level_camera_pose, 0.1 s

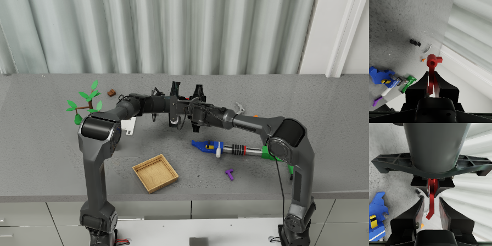R 41 920 1020, -5 59 81, 7 -80 59, 29. L 23 938 1050, 83 37 41, 7 -80 59, 10. Camera 1065, 0 70 71, 100 0 0
R510730505495559581507420559029 L506735512583537541507420559010

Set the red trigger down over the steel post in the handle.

R511731507495559581508420559030 L506735512583538541507420559000
